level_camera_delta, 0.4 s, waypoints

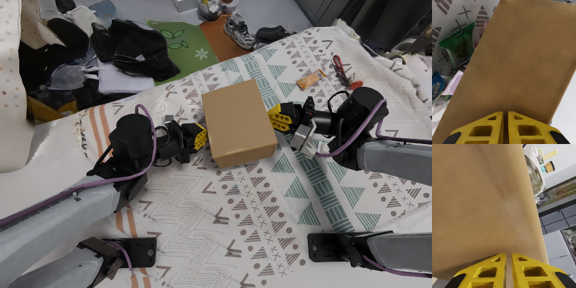R 143 412 201, -98 8 19, 2 -90 44, 4. L -29 440 163, 80 37 47, 3 -81 58, 3. Camera 551, 1 96 29, 100 -1 0

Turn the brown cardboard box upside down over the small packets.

R499503487506491501499 L508475513522502494501
